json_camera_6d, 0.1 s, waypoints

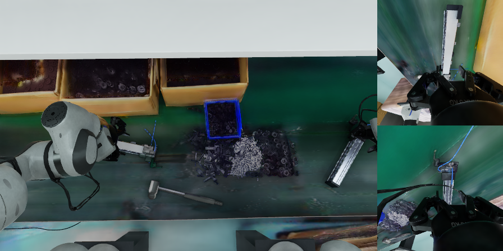R 583 63 985, -8 33 94, 81 57 -13, 65. L -218 64 985, 27 26 93, 19 -96 22, 63. Camera 1059, 0 -22 -98
{"right": {"position": [0.583, 0.063, 0.985], "rotation": [0.581, -0.752, 0.311, 0.810, 0.571, -0.133], "gripper": 0.065}, "left": {"position": [-0.218, 0.064, 0.985], "rotation": [-0.945, -0.115, 0.305, 0.186, -0.958, 0.216], "gripper": 0.063}}

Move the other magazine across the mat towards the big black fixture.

{"right": {"position": [0.592, 0.063, 0.987], "rotation": [0.576, -0.754, 0.315, 0.813, 0.567, -0.130], "gripper": 0.065}, "left": {"position": [-0.215, 0.065, 0.987], "rotation": [-0.943, -0.129, 0.308, 0.201, -0.956, 0.214], "gripper": 0.062}}
